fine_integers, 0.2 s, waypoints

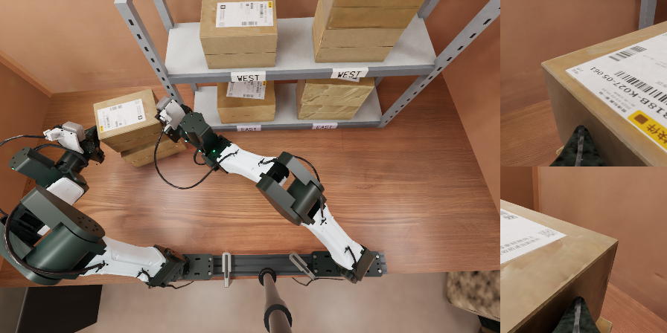R 443 290 190, 63 78 -4, 78 -63 9, 0. L 388 468 196, 94 -29 -17, -31 -94 -13, 0. Camera 50 10 786, 33 3 -94, -2 -100 -4
44259,28996,19020,-17150,-9109,-17196,0,38837,46843,19607,22699,-4932,19512,0

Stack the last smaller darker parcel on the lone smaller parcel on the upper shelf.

43475,29592,19716,-16826,-9262,-17116,0,38832,46162,19730,22445,-5173,19443,0
